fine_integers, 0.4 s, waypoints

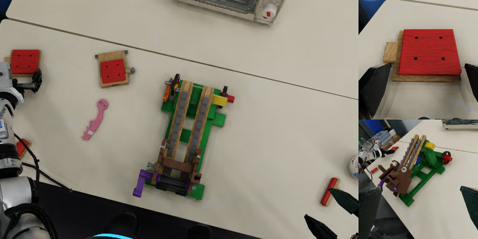R 206 -273 219, 53 81 -25, 67 -58 -46, 81. L 380 418 17, 84 20 -50, 23 -97 0, 81. Camera 143 -40 808, 25 6 -97, 23 -97 0
20560,-27322,21917,-19249,-4867,-11345,8103,38013,41798,1681,-26108,-3051,-15024,8077

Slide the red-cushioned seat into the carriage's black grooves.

20585,-27323,21945,-19224,-4850,-11366,8178,38184,41460,1490,-26107,-3095,-15005,8150
